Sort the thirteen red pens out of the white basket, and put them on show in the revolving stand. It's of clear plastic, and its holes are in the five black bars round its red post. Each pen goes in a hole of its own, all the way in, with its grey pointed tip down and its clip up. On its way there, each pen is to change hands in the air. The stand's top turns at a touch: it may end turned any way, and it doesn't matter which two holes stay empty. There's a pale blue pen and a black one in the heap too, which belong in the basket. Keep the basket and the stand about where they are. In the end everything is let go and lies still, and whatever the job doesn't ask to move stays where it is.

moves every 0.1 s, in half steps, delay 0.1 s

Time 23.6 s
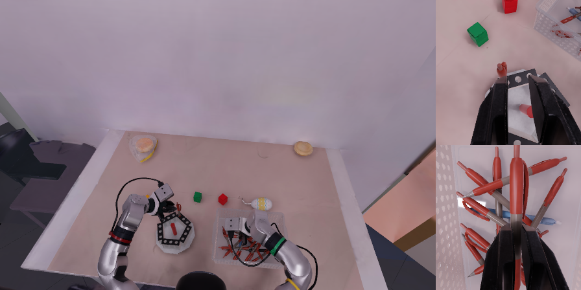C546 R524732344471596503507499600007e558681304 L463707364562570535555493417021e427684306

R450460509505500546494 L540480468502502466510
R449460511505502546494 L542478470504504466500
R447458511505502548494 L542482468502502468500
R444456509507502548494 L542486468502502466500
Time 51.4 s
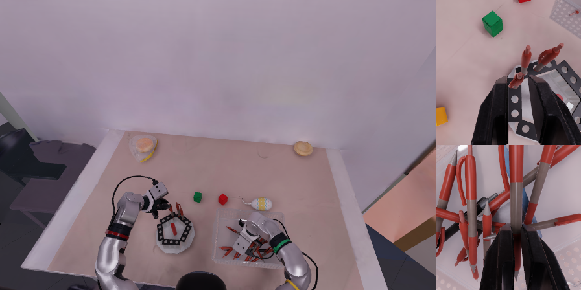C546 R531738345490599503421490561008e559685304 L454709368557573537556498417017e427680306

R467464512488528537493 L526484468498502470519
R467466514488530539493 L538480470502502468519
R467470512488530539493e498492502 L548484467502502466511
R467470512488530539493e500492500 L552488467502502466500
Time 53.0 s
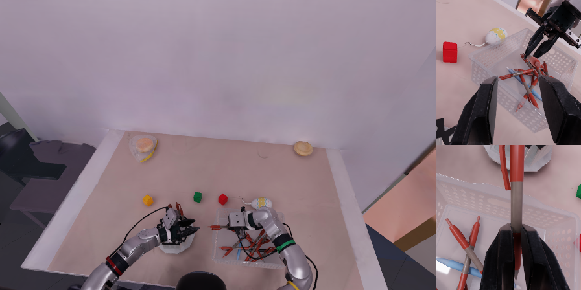C546 R511722351427568508490479597008e560686303 L485710348589520540545464418035e417694292

R476474509493514520493 L516496495505498484500
R480476509497512518493 L510500497503498490500
R480478505497510516493 L506502498502498492500
R482478505497508514493 L506504498502498492500
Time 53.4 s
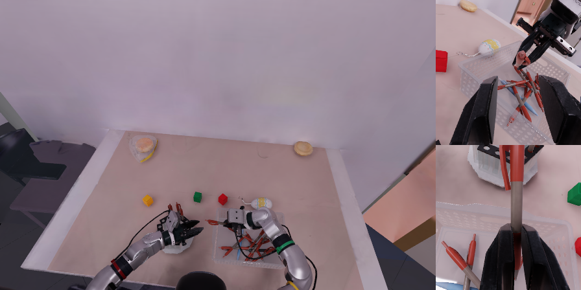C546 R508720353422561512501482598008e560687303 L488709348590510542542461418035e418699292

R484478507497508512493 L506506498502500492500
R484478507497508512493 L506504498502500492500
R484480505499506512493 L502504498500498494500
R490482503500502508493 L500506496
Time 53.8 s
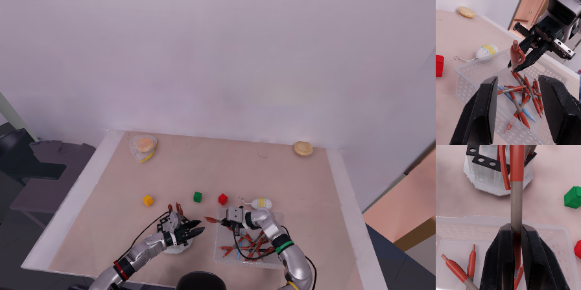C546 R506718354420558514507485599008e560687303 L489709348591505542540459418035e419701292

R494486500500500506493 L498504496
R494488500 L500502496
R494488500 L500504496
R496488500
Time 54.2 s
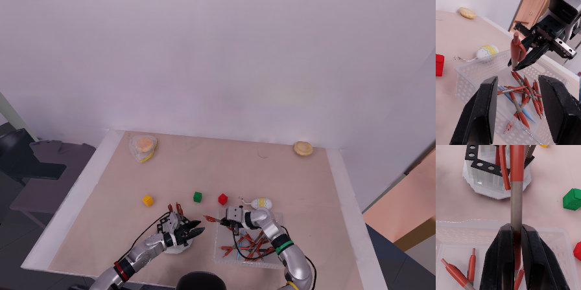C546 R506718354419557515508485599008e560687303 L489710348590505543541458419035e419702292

R496490500
R498494500
R498496500
hold
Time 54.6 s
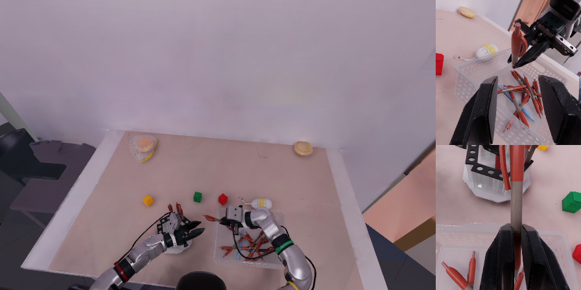C546 R505717354418555515508485599008e560687303 L489710347590505543541458419035e419702292

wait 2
L511488509500502500495
L521476521500502500495
L526472531498502502500
L524478531494500502500
L519486525492500502495
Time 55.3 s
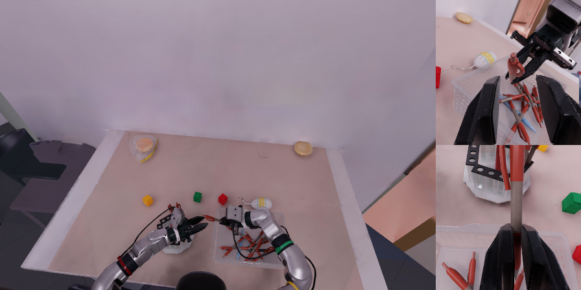C546 R505717354418555515508485599008e560687303 L493705351591504541539461417032e421701296

L515490519494500500495
L507496512494500500491
L502500506496500500493
hold
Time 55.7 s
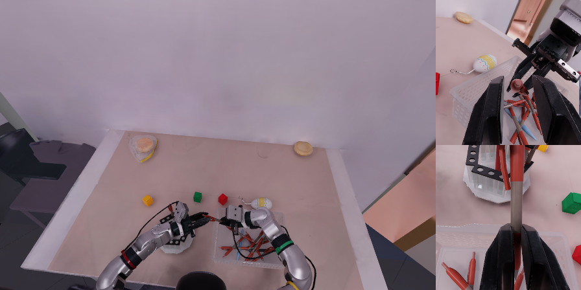C546 R505717354418555515508485599008e560687303 L496703353591506540539459417023e423701300

hold
hold
hold
L500500502498500500479
L500500502500500500479
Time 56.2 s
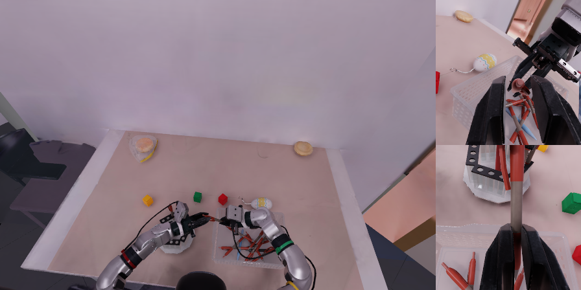C546 R505717354418555515508485599008e560687303 L496703353591506540539459418015e423700300

L500500500500500500492
L500500500500500500494
L500500500500500500494
L500500500500500500494
R500500500502500500519
R502500500502500500519
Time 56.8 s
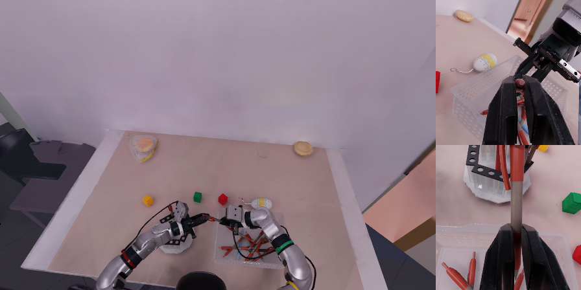C546 R505717354418555515508485599010e560687303 L495703354591506541539459418007e423700300

R500500500500500500514
hold
hold
hold
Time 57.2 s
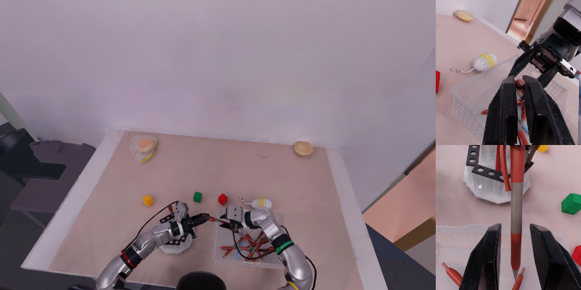C546 R505716354418555515508485599026e560686303 L496703354591506540539459418007e423700300

hold
R526486497
R550468491
R552474493493508490506 L484496505499498514494
R536486496487516481506 L469492510498498528494
R528506498480522473500 L457492514494498536494
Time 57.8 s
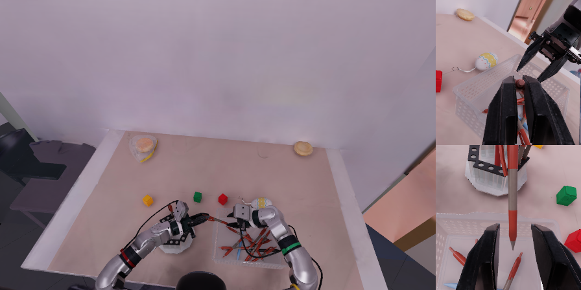C546 R512712353420558517510486598030e562684301 L494702354591510541541461418007e423698300

R530520498478524471500 L455496515492498539494e496458506
R532526500478526469500 L453500515490498539494e502462508
R536528502480526467500 L449496517492496541494
R536534502480526465500 L447494521496494540494
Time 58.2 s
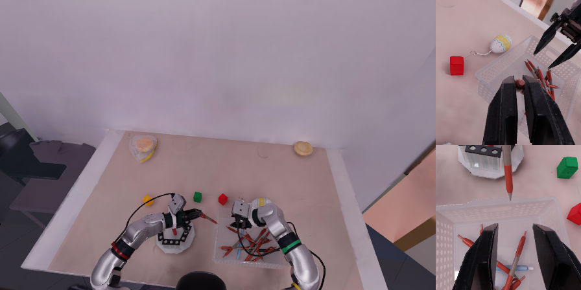C546 R516712353433571519522495597031e562678301 L488700356586532540549469418007e422689301

R536538502480526465500 L447502521494494540494
R540540502480526465500 L447510519492492543494
R542540504480526465500 L447510519492492543494
R546540505482526467500 L455516517492492541494
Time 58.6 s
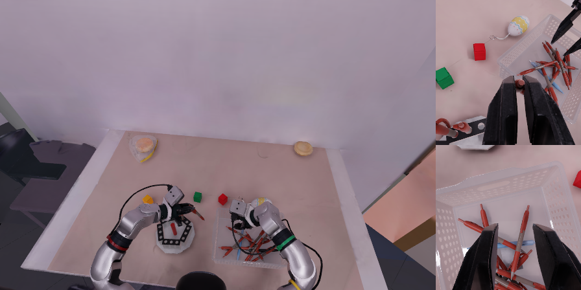C546 R520717352450585517533501594031e559675303 L480697359576551541556481419007e424681304

R544538505484524469500 L463520516494492536494
R540530504489520475500 L469518512496492530494
R534524504491516478500 L476516509495494524494
R532520504493512482500 L482514507497494518494
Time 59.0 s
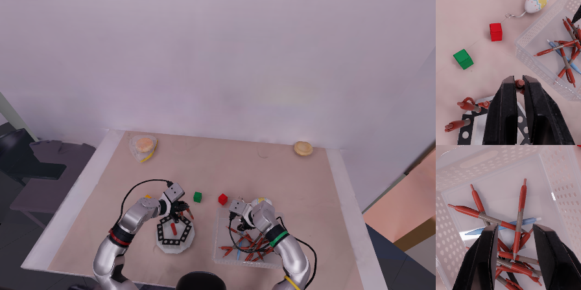C546 R525723352465593514544504590031e555674305 L475698361563565541561491421007e427676306

R528518506495510484500 L486512507497496516494
R526516505497508486500 L486510507499496514494
R524516505497508486500 L488508507499496514494
R524514505497508486500 L488508507499496514494
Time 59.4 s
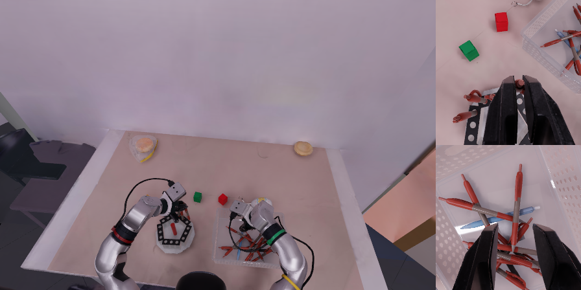C546 R528725352471595512549504587031e553675306 L474699361557571541562495422007e429675307

R522512505497508488500 L490506507501496510494
R520508505499506490500 L490506507500496506494
R516504503500504494500 L492504504
R514502503502502494500 L492504504
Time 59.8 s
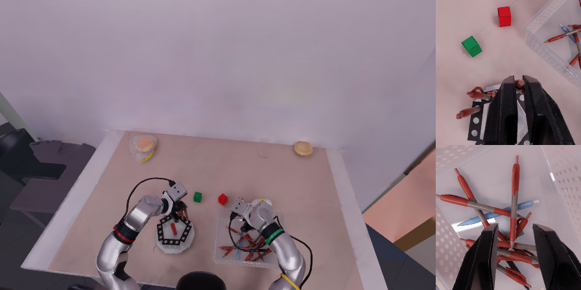C546 R529727352475596511551504586031e552675307 L473700361554573541562497422007e430674307

R512502503 L492504504
R512502503 L494504504
R512502503 L494504504
R510502503 L496502502
R506500502
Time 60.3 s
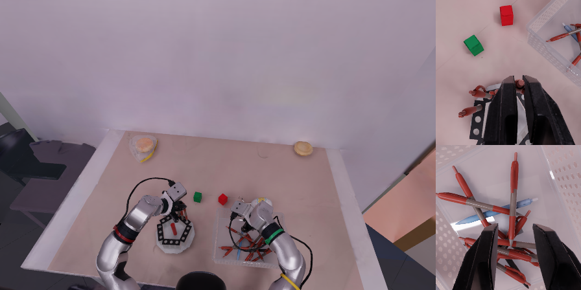C546 R530727352476597511551503586031e552675307 L473700362553574542563498423007e430674307

R504500502
hold
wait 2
R492528504498504496491 L502510502
R484556507498508492491 L504518502
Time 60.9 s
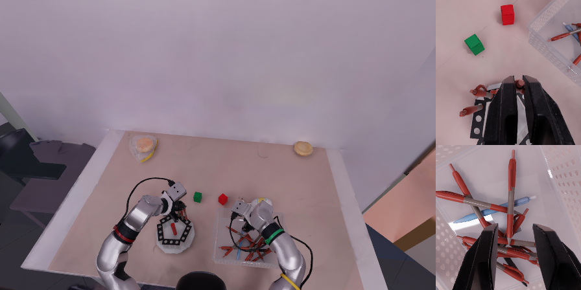C546 R531727353478597511552502585030e552676308 L472700362553574542564498423007e430674307

R480570507497510490495 L504518502
R480562505498512492500 L508510500
R480550505498510494500 L510504497
R486542503498506498500 L508504498
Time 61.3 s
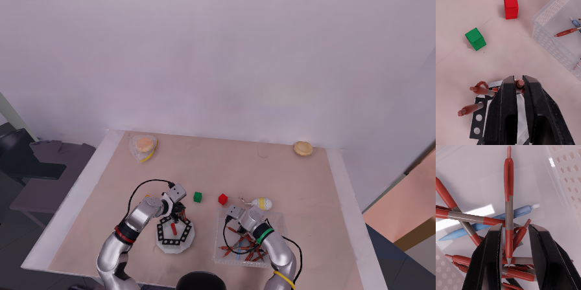C546 R528738354486598512556498583023e547681311 L472704363551575542565499424007e429676308

R492534502 L506504498
R492528500 L504500500
R490524501 L504498500
R490522499 L504498500
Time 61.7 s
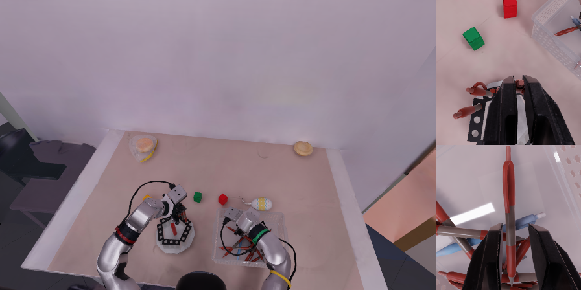C546 R527744355488599512557498582023e545685312 L472706363551575542564499423007e429677308

R492516498 L504498500
R492516498 L504498500
R492518498 L502500500
R492520498 L502502500
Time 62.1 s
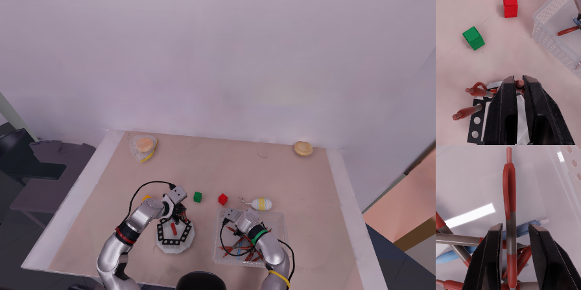C546 R527747355487598512557498582023e544686312 L472707363551575542564499423007e429677308

R494514498
R496508498 L502496500
R496506498 L500494500
R496506498 L500494500
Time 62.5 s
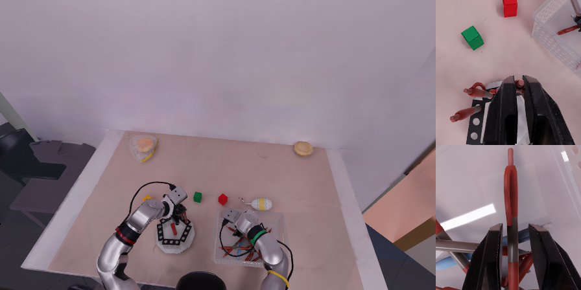C546 R526748355487598511557498582023e544687312 L472708363552575542564498423007e429678308

R496506496 L500494500
R496506496 L502494500
R496504496 L502496500
R496502498 L502496500
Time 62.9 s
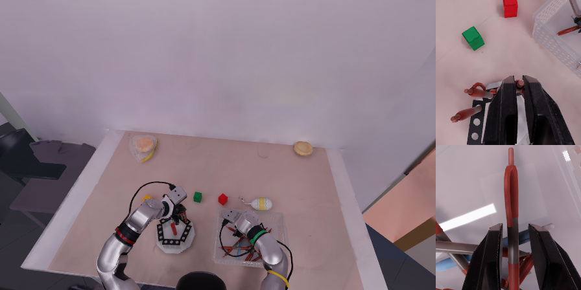C546 R526749355486598511557499582023e544688312 L472707363552575542564499423007e429678307

hold
hold
hold
R500500500500500500477 L502520500500500502494
R500500500500500500477 L504542502498500504494
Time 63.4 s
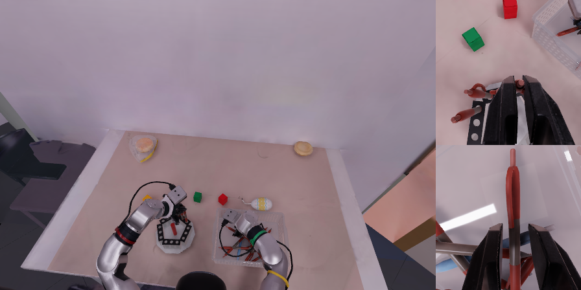C546 R526749355486598511557499582016e543688312 L472708363552574542564498423007e429678307

R500500500500500500491 L504546502
R500500500500500500493 L504538502
R500500500500500500493 L502522500502502500514
R500500500500500500493 L502510500500502500511
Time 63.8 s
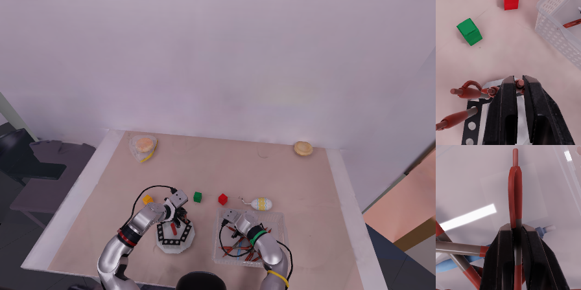C546 R526749355486598511557499582008e543688312 L472715363551575541564499423008e428681307

L502502500500502500507
hold
hold
hold
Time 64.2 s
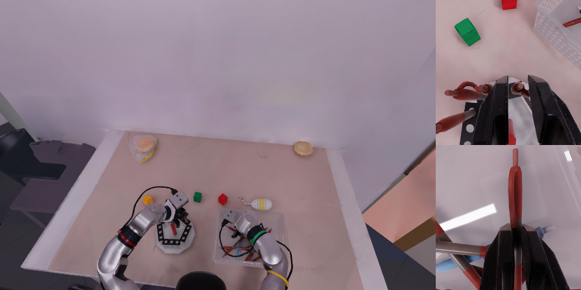C546 R526749355486598511557499582008e543688312 L473715363552575541564498423017e428682307

R500488500
R502476498
R504448498 L485468487
R504426498 L468436474
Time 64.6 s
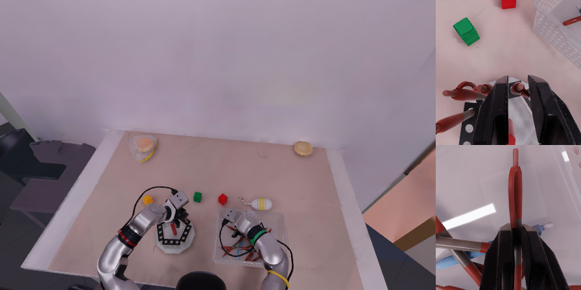C546 R526746355487598511557498582008e544686312 L472715363552575541563498423017e428681307

R488434493505496514493 L484444465497502490500
R475454485507492526493 L512468463495506478500
R459462484512486537493 L532484466494508468519
R451460487514484539493 L532484472496506466519
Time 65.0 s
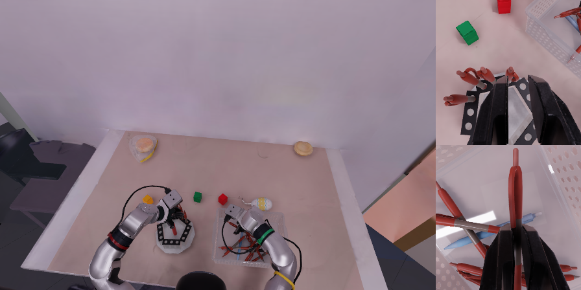C546 R525736354478597515556500583008e549681310 L470707358557572539562493422021e424678303

R447458487514484539493 L533484476496506466511
R447456487516484539493 L531484476496508466500
R449456487516484541493 L529488478498508466500
R449454489516484541493 L529490478498506466500
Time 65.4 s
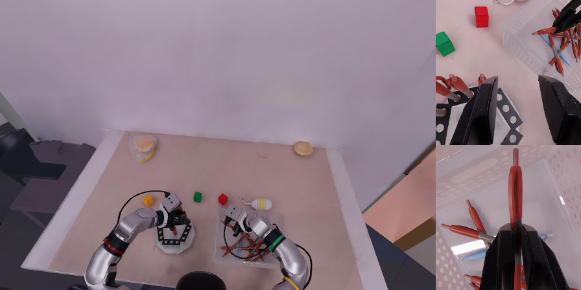C546 R519731352457588520548504587008e557682305 L475706354571561535557479421035e422681301

R447452489516484541493 L531492478498508466500
R449452489518484541493 L529492480498508466500
R451450489518484541493 L529496478498508466500
R453448489518484543493 L531496478498508466500
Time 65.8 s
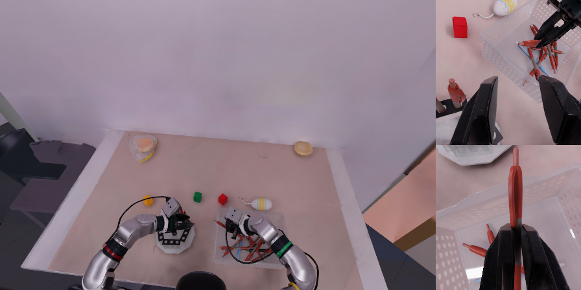C546 R511725350437574523540505592008e561684302 L480707350582548530549467419035e420685298

R468460494512490529493 L521492485499504476500
R472462494512490527493 L519492487501504478500e498530496
R472464494511490525493 L521498485499504480500e500534496
R471464492512490527493 L519500487501504480500
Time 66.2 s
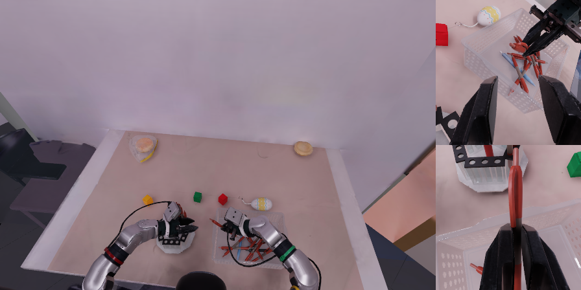C546 R506721349424561524533504594008e563687299 L484708347590535527541458419035e419690297

R480470495507494520493 L512492493503502488500
R484474495505496516493 L510496493501502490500
R486476495505496516493 L510500491499502490500
R484476493505494518493e502518496 L511504489499504488500
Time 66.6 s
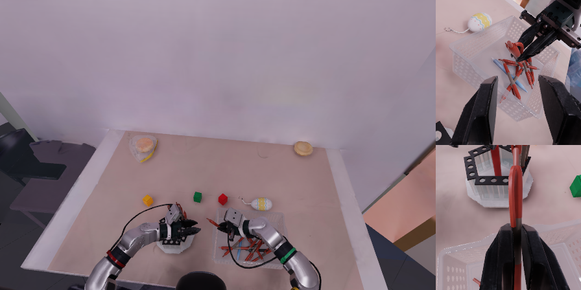C546 R503717349418552523529503596008e564689299 L486708345592528526536455418035e419694296

R486476495507494518493 L511502489499504488500
R486474495509494516493 L511502489499502488500
R488474497509496514493 L512502491499502490500
R488480497505496510493 L508500494500502492500
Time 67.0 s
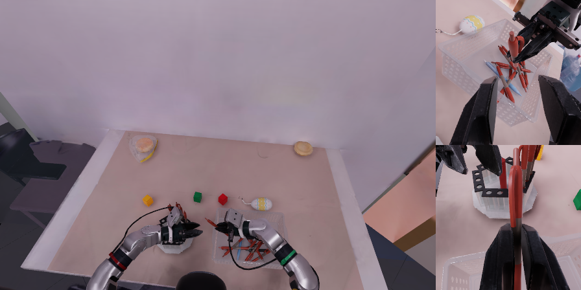C546 R501715348413544522526503596008e564691298 L488709344595522524532452418035e419696296

R492486498502498506493 L504498498
R496490498
R500490500
R498490500
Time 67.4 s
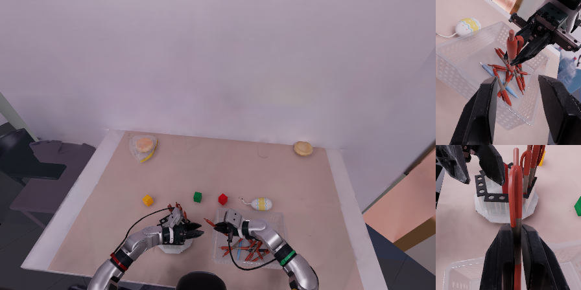C546 R500714347412543522525503597008e564692298 L489709343595520523530451418035e419697296

R500490500
R500492500
R500496498
hold
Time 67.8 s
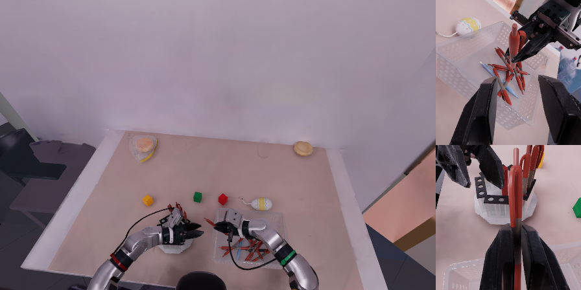C546 R500713348412542522525502597008e564692298 L489709343595520523530451418035e419697295

hold
hold
hold
L521488515500500500495
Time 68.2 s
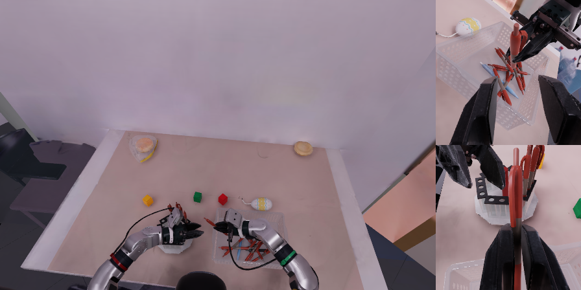C546 R500713347412542522525502597008e564692298 L489709343595520523530451418035e420697296

L540474534498502500495
L532484530
L515500521494498504495
L509502514494498502495
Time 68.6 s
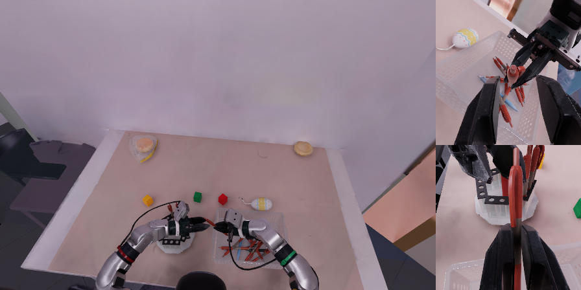C546 R500713347412541522525502597008e565692298 L494705348596519522529452417031e423697301

L511496509498500502491
L504500504498500502493
hold
hold
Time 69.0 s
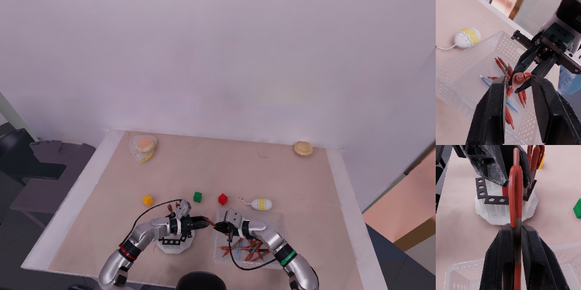C546 R500713347412541522525502597008e565692298 L496705349595520522529452418022e425697303

hold
hold
L502500500498500500479
L500500500498500498479
L500500500498500498492
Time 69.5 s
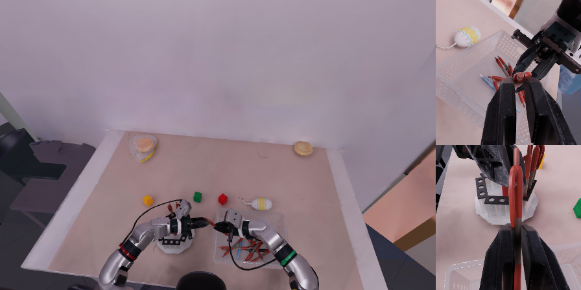C546 R500713347412541522525502597008e565692298 L496705349595521522530451418008e425697303

L500500500500500500494
L500500500500500500494
L500500500500500500494
R500500500500500500519
R500500500500500500519
R500500502500500500514
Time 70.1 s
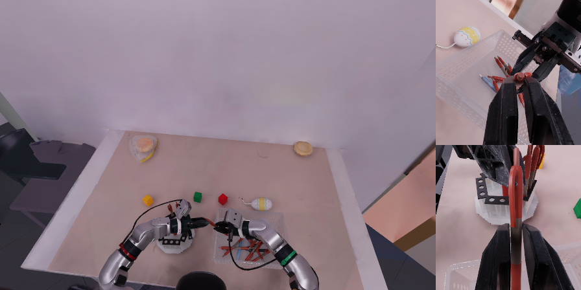C546 R500713347412541522525502597018e565692298 L496705349595521522530451418007e425697303

hold
hold
hold
hold
